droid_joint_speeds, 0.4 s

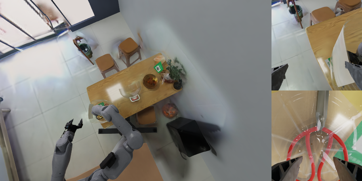R joints 7 -86 -64 -71 65 21 36, 432 -111 33, -2 -9 -100, 98 18 -3, 42. L joints -11 -32 10 -109 -101 44 10, 496 88 335, 51 -45 -73, -68 -73 -3, 81. Camera 157 -367 1402, 12 -13 -98, -73 -68 0

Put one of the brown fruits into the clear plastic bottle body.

[0.55, 0.12, 0.06, -0.44, 0.04, 0.08, 0.17, 0.50, 0.00, 0.00, 0.00, 0.00, 0.00, 0.00, 0.00, 0.00]
